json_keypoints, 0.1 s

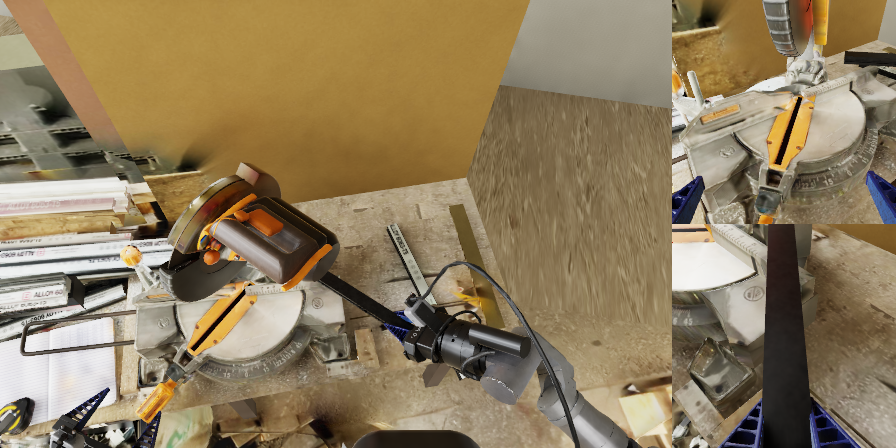R 429 -55 156, 49 69 -53, 82 -58 0, 27. L 243 416 269, 90 -37 -25, -38 -92 0, 103. Camera 67 56 1196, 50 0 -87, -1 -100 -1
{"right": {"points": [370.2, -138.1, 219.4, 409.2, -41.2, 155.7, 448.0, -68.5, 155.7]}, "left": {"points": [135.2, 460.2, 298.8, 219.1, 359.1, 268.5, 266.1, 473.2, 268.7]}}

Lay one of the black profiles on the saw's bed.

{"right": {"points": [359.4, -121.9, 221.5, 387.9, -22.6, 157.7, 420.7, -38.8, 157.6]}, "left": {"points": [135.2, 460.2, 298.8, 219.3, 359.4, 268.5, 266.0, 472.9, 268.7]}}
